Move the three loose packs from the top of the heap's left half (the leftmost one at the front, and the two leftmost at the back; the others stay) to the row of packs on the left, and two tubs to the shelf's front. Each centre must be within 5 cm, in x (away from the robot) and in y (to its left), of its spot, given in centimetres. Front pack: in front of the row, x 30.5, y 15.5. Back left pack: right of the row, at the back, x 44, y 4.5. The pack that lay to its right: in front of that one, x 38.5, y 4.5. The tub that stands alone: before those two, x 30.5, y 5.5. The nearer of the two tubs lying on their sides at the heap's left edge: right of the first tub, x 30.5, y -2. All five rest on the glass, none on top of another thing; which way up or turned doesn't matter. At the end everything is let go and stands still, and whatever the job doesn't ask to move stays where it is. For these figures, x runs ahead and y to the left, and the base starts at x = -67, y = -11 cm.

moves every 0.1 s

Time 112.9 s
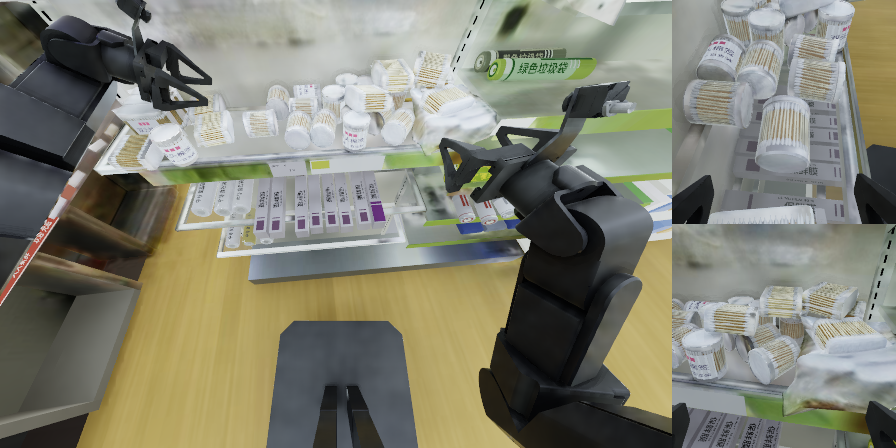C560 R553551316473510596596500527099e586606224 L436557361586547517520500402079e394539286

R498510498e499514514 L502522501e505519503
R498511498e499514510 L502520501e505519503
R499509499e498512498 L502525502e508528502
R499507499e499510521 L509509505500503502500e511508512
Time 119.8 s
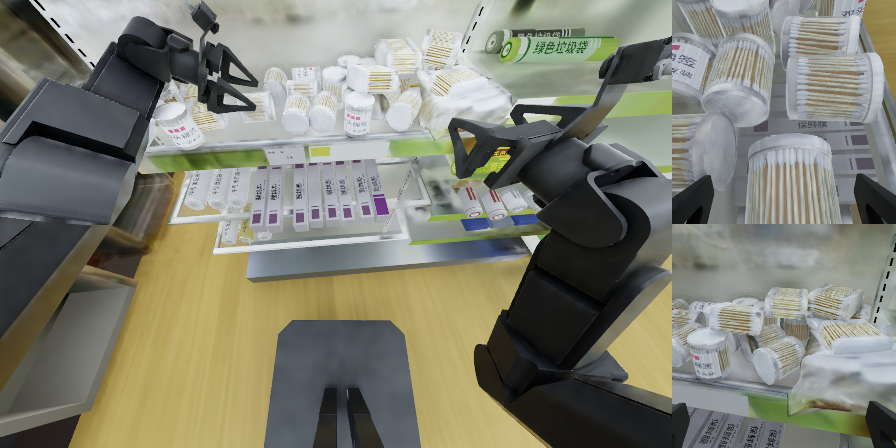C560 R550541321472507596596499529099e584604237 L455560370584552514510510401079e403546298

L495521497495498500500
L495521497495499500500
L495521497495499500500
L495522497495498501500
L495522498495498501500
L495521497495498500500
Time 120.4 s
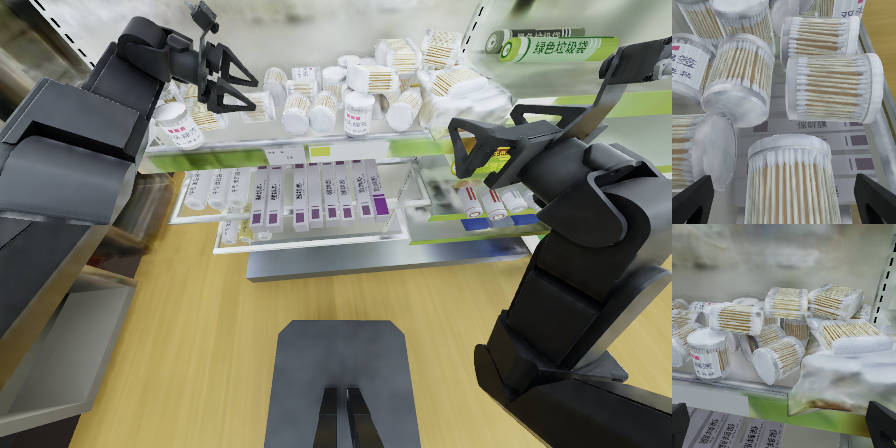C560 R550541321472507596596499529099e584604237 L455560370584552514510510401079e403546298

L495521497495498500500
L495521497495499500500
L495521497495499500500
L495522498495498501500
L495522498495498501500
L495521498495498500500
L495522498494494500500
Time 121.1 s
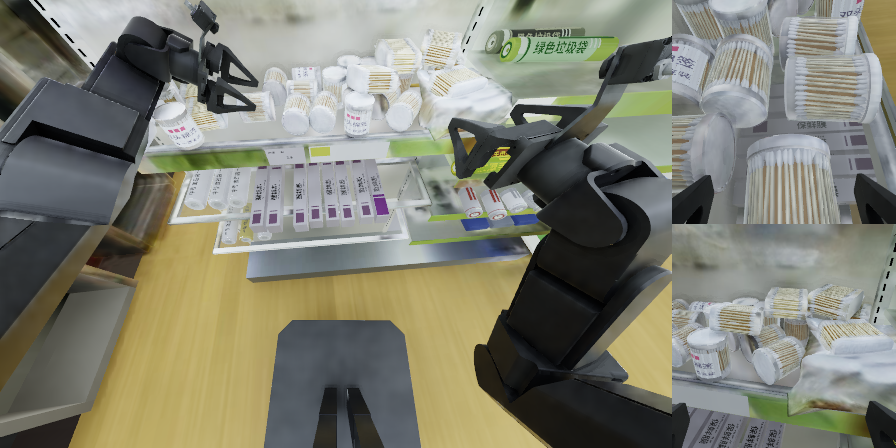C560 R550541321472507596596499529099e584604237 L455560370584552514511509401079e403546297

L495524498493491501500
L496528492494492501500
L499531490494494501500e490521483
L502534490494497501500e494517487
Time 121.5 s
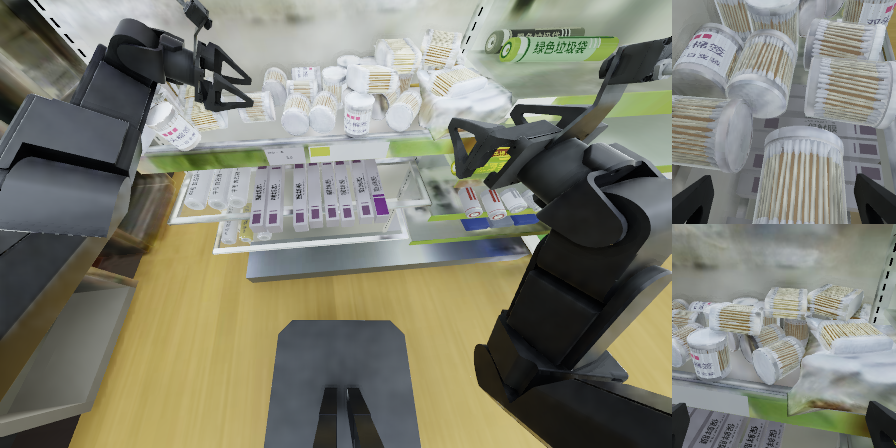C560 R550541321472507596596499529099e584604237 L453559371583551523523506403079e400550293

L503539490493499503500
L500500500500500500500 B500500500
L500500500500500500500
L499500501
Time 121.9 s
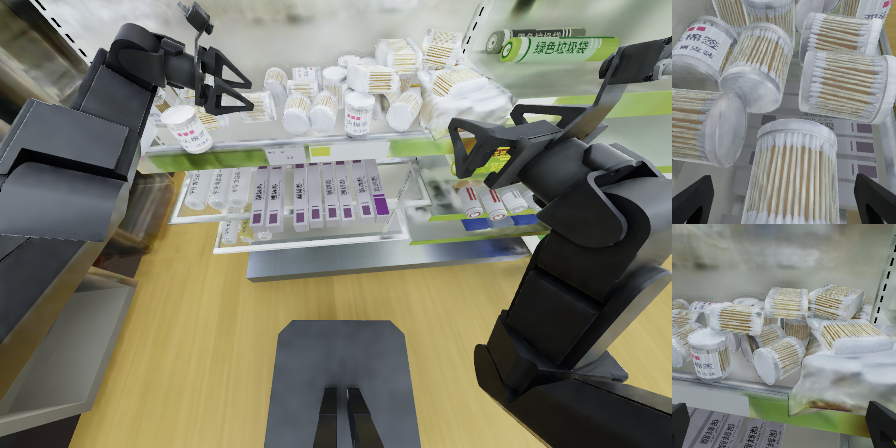C560 R550541321472507596596499529099e584604237 L453561370583551523523505403079e399551292

L499502502
L499500501
hold
L499498501
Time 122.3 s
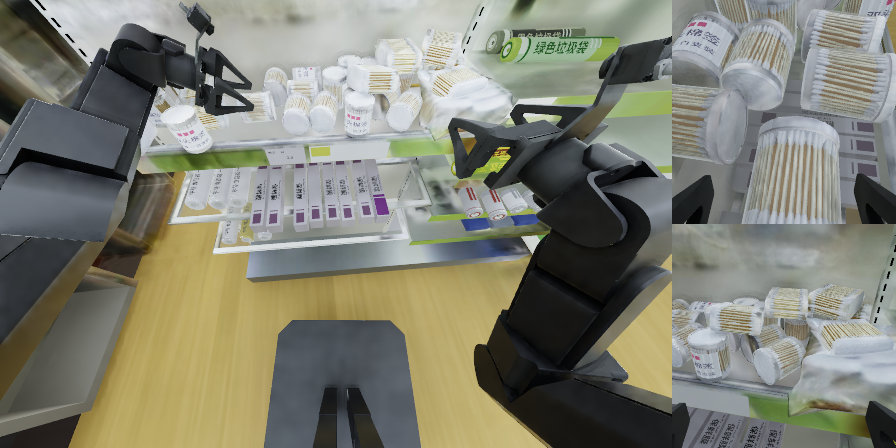C560 R550541321472507596596499529099e584604237 L452561370582552523524505403079e399551292

L499497501
L499495501
L499494501
L499493501
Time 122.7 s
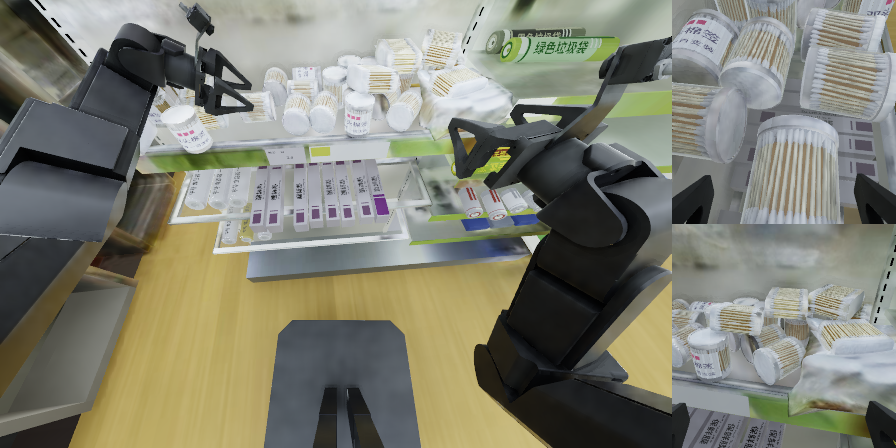C560 R550541321472507596596499529099e584604237 L452561370582552522524504403079e399551292

L499493501
L499491502
L500490502
L500490502e491483500
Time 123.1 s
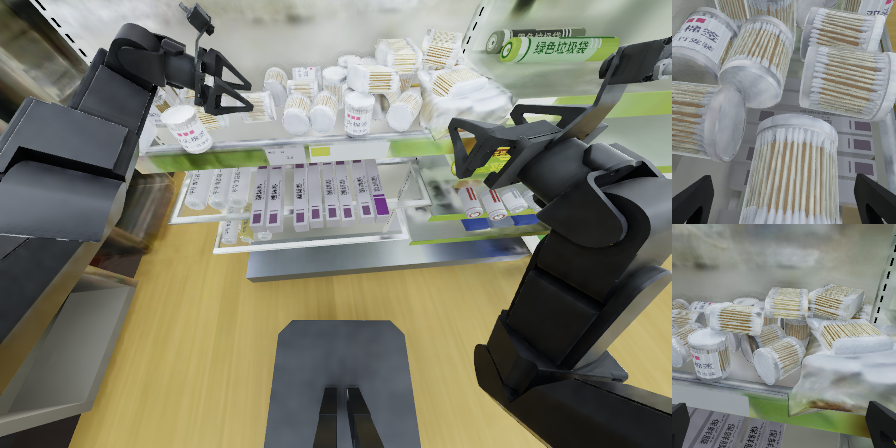C560 R550541321472507596596499529099e584604237 L453561370583551522524502403079e398549292

L499490502e484470499
L494495501502500505500e481462499
L491488502504500504500e482458498
L493483502505501504500e485456500
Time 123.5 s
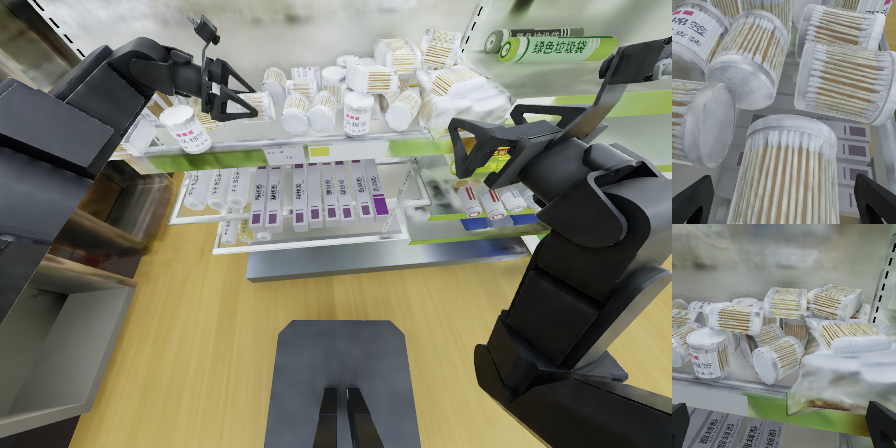C560 R550541321472507596596499529099e584604237 L454564370584551520524499403079e394539292

L494482503505500504500e488452501
L493485502504499504500e490454500
L491497500502499504500
L493502500
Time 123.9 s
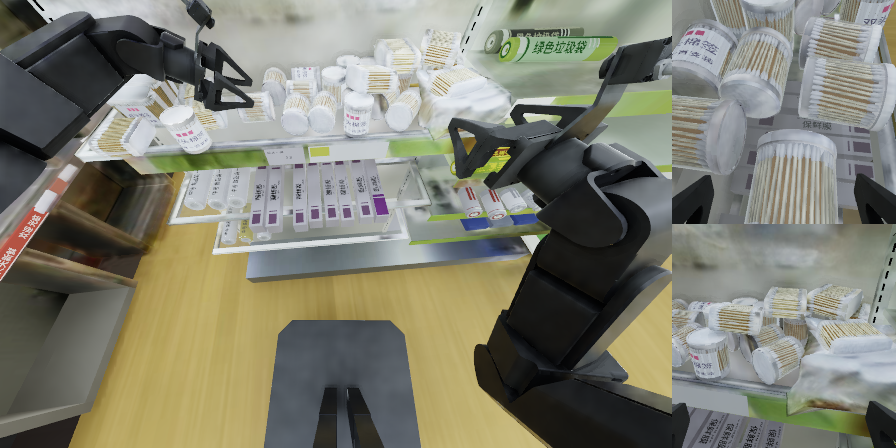C560 R550541321472507596596499529099e584604237 L453559370582553522523504403079e391528293

L497500501
L497502500
L497500501
hold
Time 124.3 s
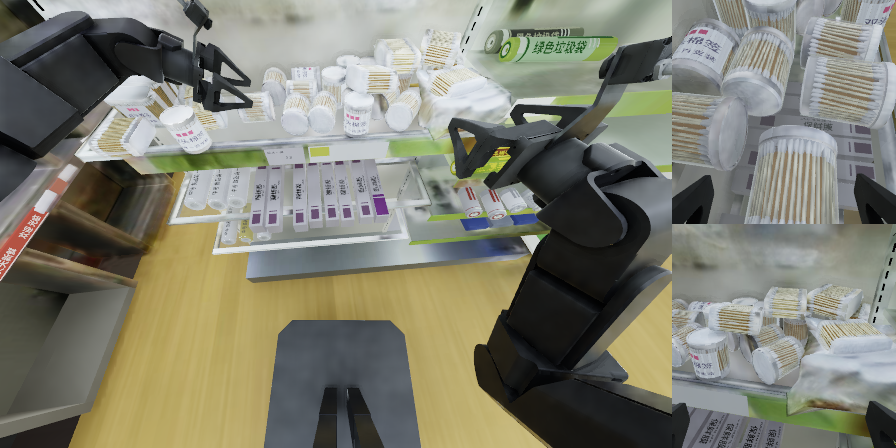C560 R550542321472507596596499529099e584604237 L452559370582552522524504403079e391527292

L500503500
L500503500
hold
hold
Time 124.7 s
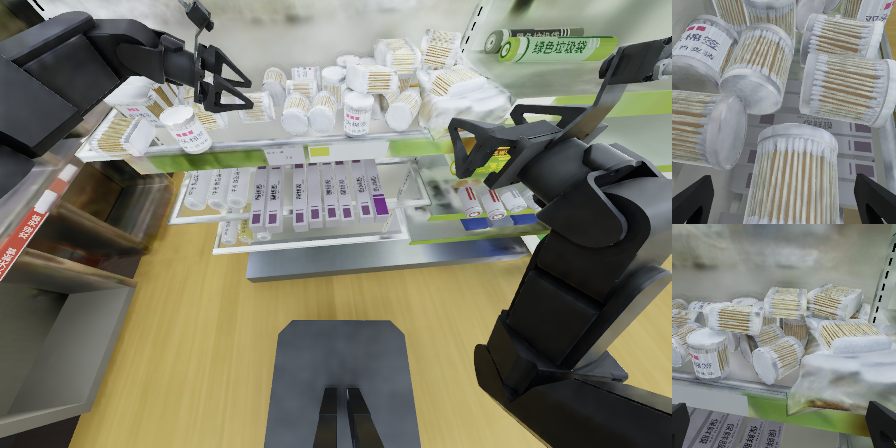C560 R550542321472507596596499529099e584604237 L453560370582553522524504403079e391526292

hold
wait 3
L501504499500501501500
L502507499
L503508500499501502500
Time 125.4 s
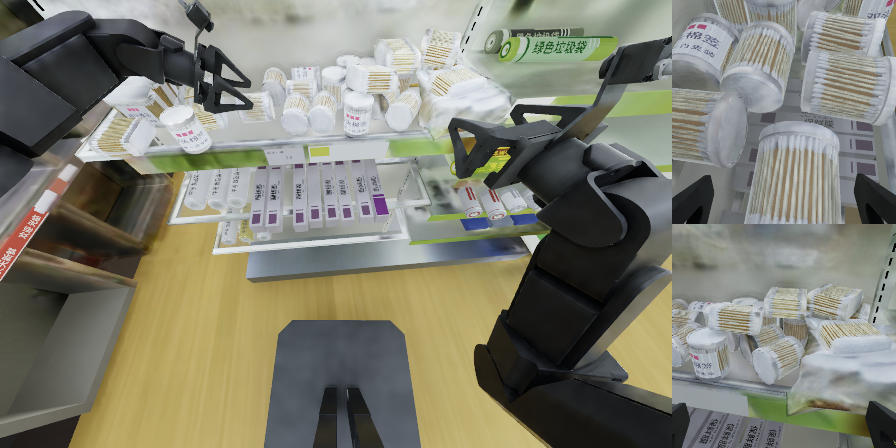C560 R550542321472507596596499529099e584604237 L452560370582553523524504403079e391526292

L505509499499502502500
L507510499
L505508500
L507508500499501501500
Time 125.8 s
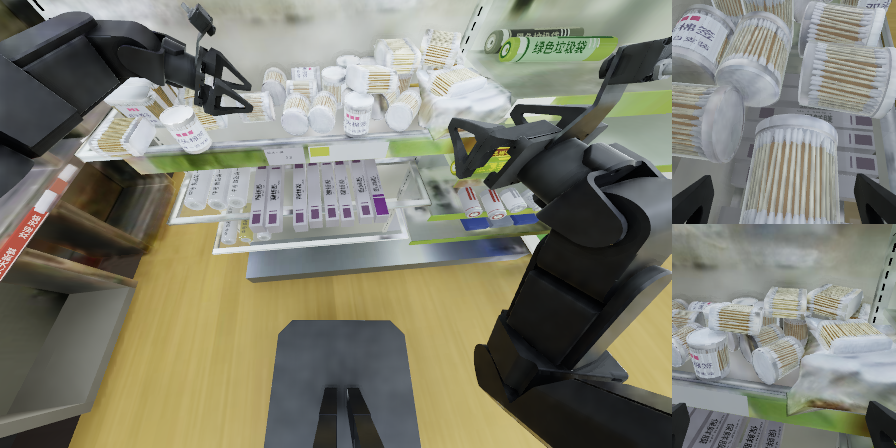C560 R550542321472507596596499529099e584604237 L452562370581555522523505403079e391526292

L508510499
L509509499
L509507498
L508506499
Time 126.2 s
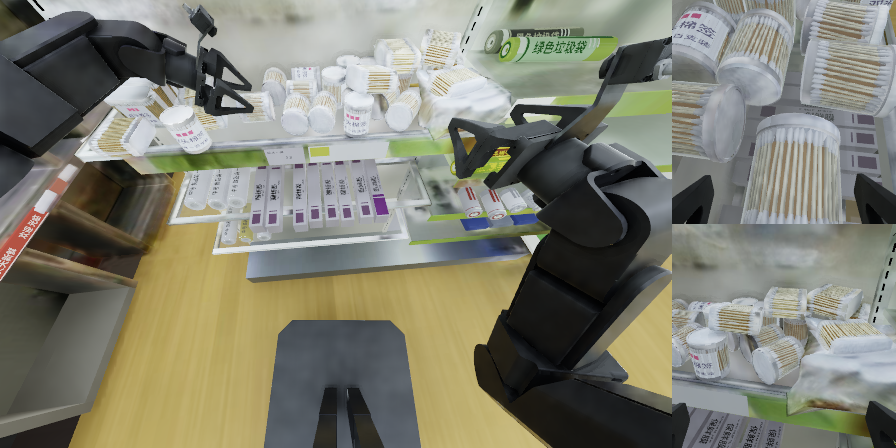C560 R550542321472507596596499529099e584604237 L452562370580556522523505403079e391526292

L508506499
L508506499
L508506499
L508505499
L505505499
L502505499
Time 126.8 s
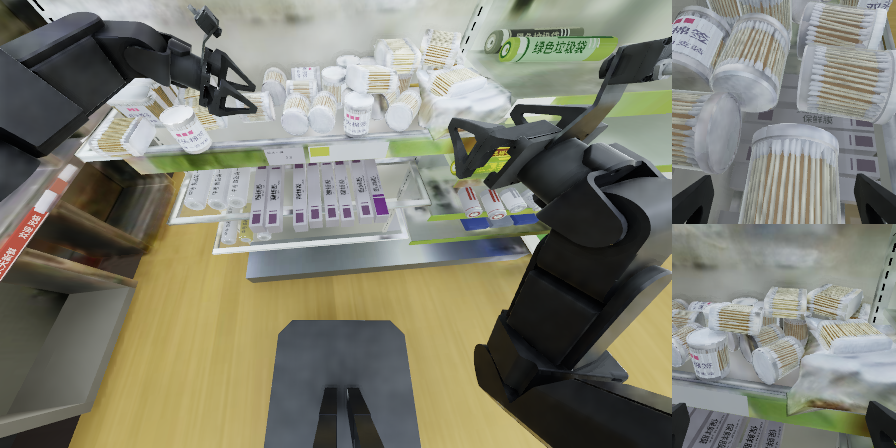C560 R550542321472507596596499529099e584604237 L454562370580555521522505403079e392526293

L500504500
L500502500
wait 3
L500504500
L500507500
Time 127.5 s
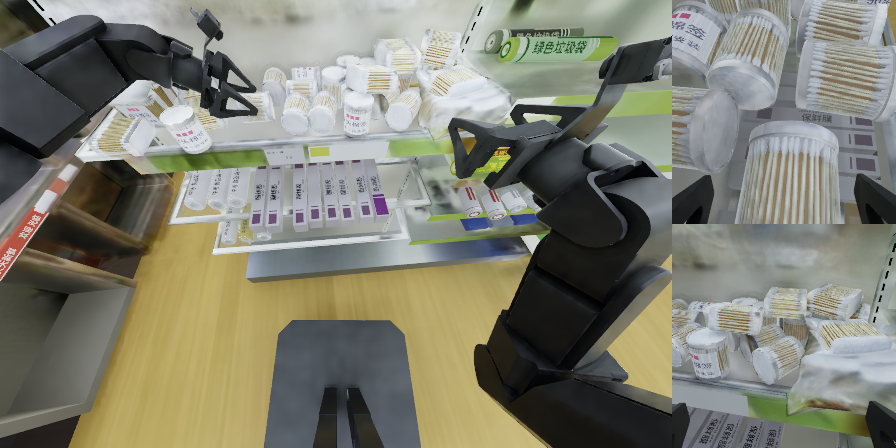C560 R550542321472507596596499529099e584604237 L454564370580556521522505403079e392527293

L499508499
L500506499
L500504501
L500504500
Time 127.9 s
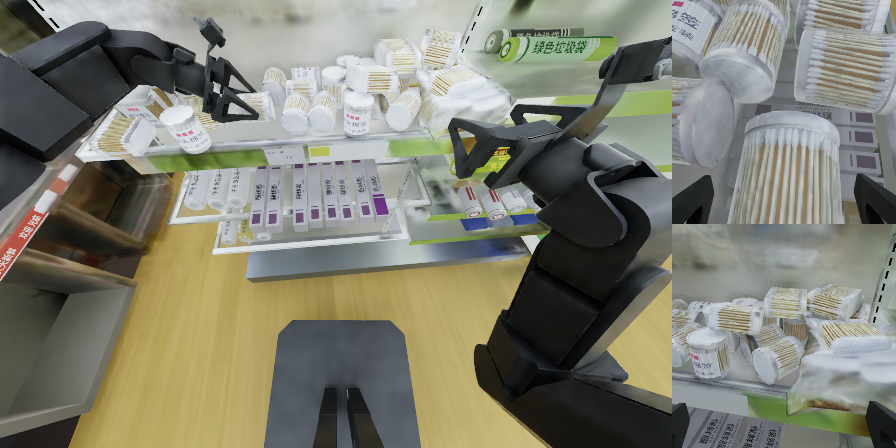C560 R550542321472507596596499529099e584604237 L454566370580556521522504403079e392528293

L500503500
hold
hold
hold
L499501501500500500460
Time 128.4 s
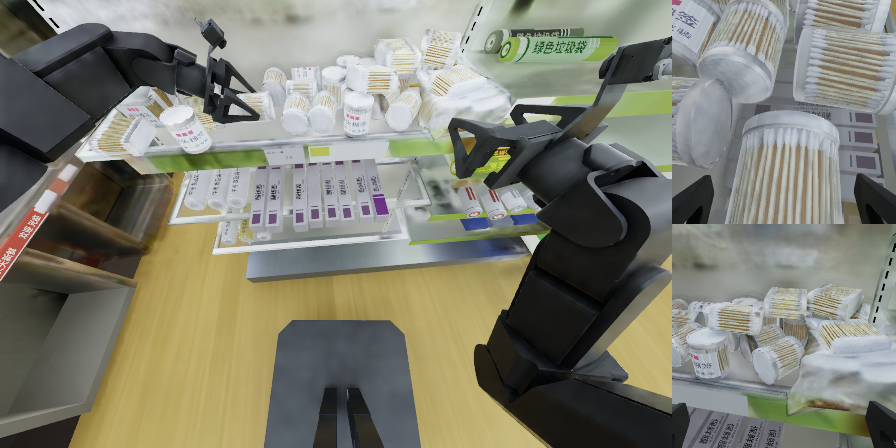C560 R550542321472507596596499529099e584604237 L454566370580556520522504403072e392528293

L499501500500500501460
L499501501500500501460
L500501500500500500460
L500501501500500500460
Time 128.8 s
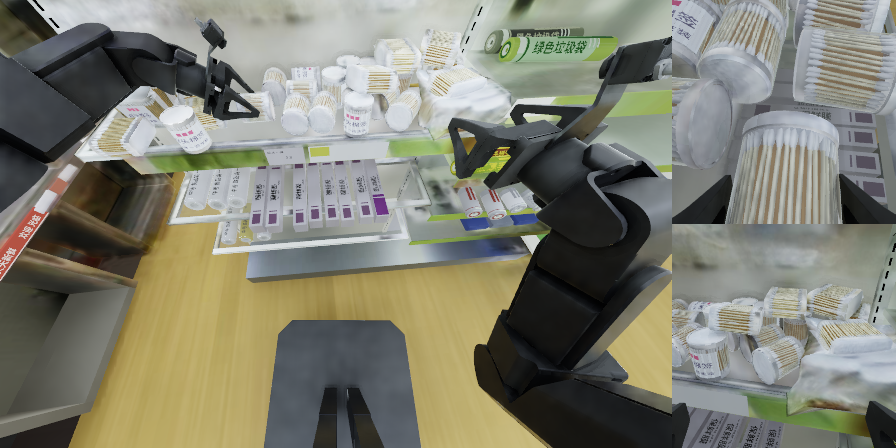C560 R550542321472507596596499529099e584604237 L454566369580556520522504402057e392528293

L500501500500501500460
hold
L499501502
L497490501500499499490
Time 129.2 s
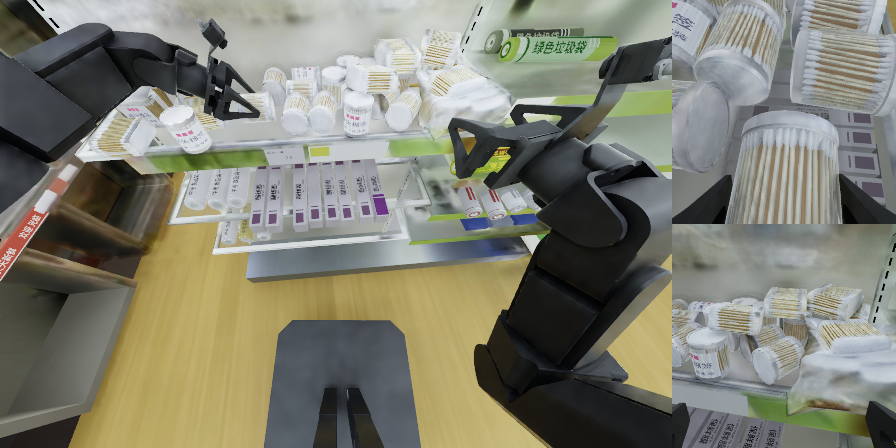C560 R550542321472507596596499529099e584604237 L455566369581556520521504402057e392528293

L495480500501499497490
L493469499502500495490
L491462499503500495490
L486469496503492497490
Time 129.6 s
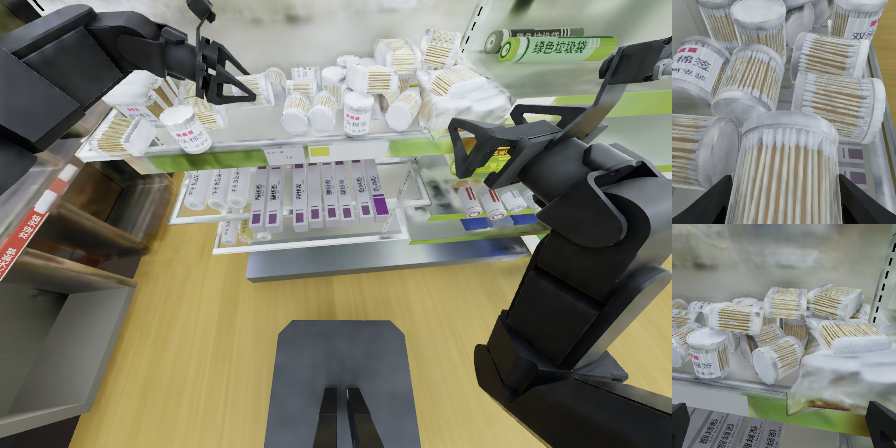C560 R550542321472507596596499529099e584604237 L456557369584551519520503402057e392525293

L485479492502485497490
L491491479502486499490
L499497477502487499490
L505501475501488499490
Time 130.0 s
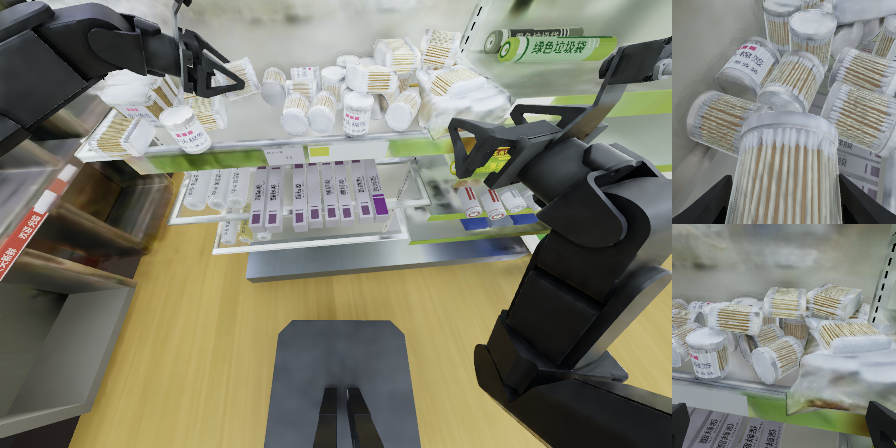C560 R550542321472507596596499529099e584604237 L450551370576549543546505412056e381524282

L504497476502487499490
L502496477502486498490
L502498476502486499490
L503499477502486499490
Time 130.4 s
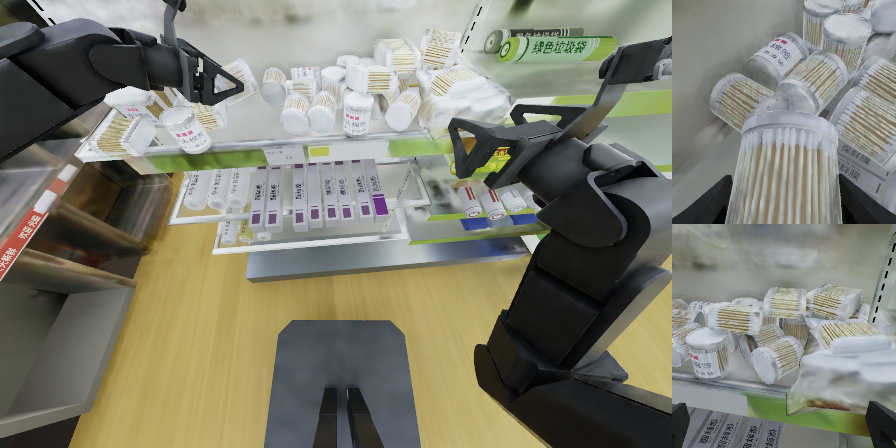C560 R550542321472507596596499529099e584604237 L448551366561546564570505429056e375525272

L504498477502487499490
L503498478502487499490
L502499479502486500490
L502499479502486500490
